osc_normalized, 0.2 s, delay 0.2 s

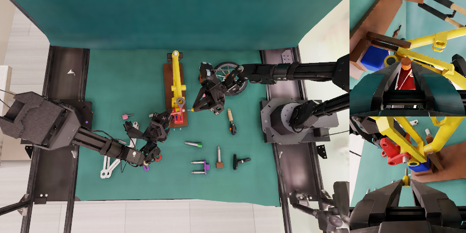R 38 -70 121, -41 69 -59, 86 7 -51, 12. L 19 33 117, 86 -44 -27, 30 2 95, 15. Camera -150 25 793, 22 -2 -97, 0 -100 2

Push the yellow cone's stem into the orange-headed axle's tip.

[-0.002, 0.000, 0.002, 0.000, 0.000, 0.000, 1.00, 0.000, 0.000, 0.000, 0.000, 0.000, 0.000, 1.00]
